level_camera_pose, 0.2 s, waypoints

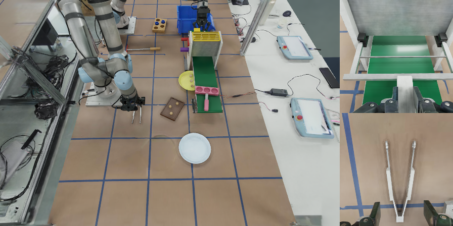R -212 906 574, 0 99 17, -100 0 1, 62. L 230 863 1173, -1 70 -71, -100 0 1, 24. Camera 998, 0 87 50, 100 1 0
R447727394500599517400500501062 L557716543499570429400500501024

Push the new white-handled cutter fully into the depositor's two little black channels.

L558716542499570429400500501000
